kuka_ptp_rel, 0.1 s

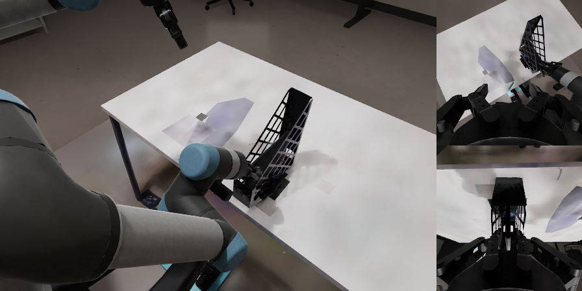R joints -188 -70 124 -188 -84 -185, 637 -177 150, 71 0 -71, 0 100 1, 27. L joints -207 -82 72 -103 -91 1, 627 82 460, 33 -18 -93, -47 -88 0, 85. Camera 175 -481 815, 50 47 -73, 69 -73 0

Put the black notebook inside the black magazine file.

R: PTP_REL {A1 -0.20, A2 -2.50, A3 1.16, A4 1.34, A5 0.13, A6 -0.14}
R: GRIP(31.0)
